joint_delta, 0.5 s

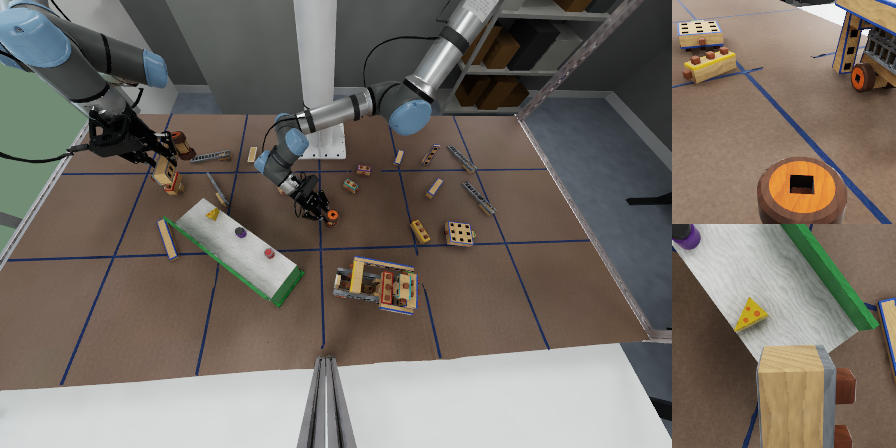R joints 63 -82 132 -116 128 17, 417 -455 312, 0 0 -100, 30 -95 0, 44. L joints -19 -165 -50 -58 -64 -144, 489 25 77, 43 70 -57, 86 -50 4, 31. Camera 857 1 809, -41 7 -91, 6 100 5

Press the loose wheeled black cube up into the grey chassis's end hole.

R482502500526498525460 L493599297487481533469
